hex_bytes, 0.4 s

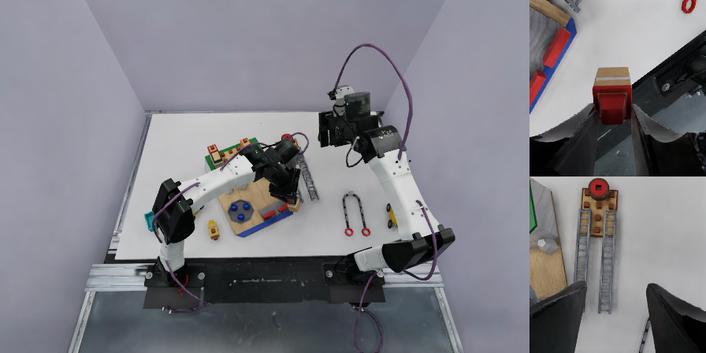R 209 632 530, -20 61 77, 97 -1 26, 52. L 94 787 384, 51 86 7, 82 -45 -36, 30. Camera 950, 1 86 51, 100 -1 0

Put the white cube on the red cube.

67D61B71B7518747046D2895780746765832583CFB
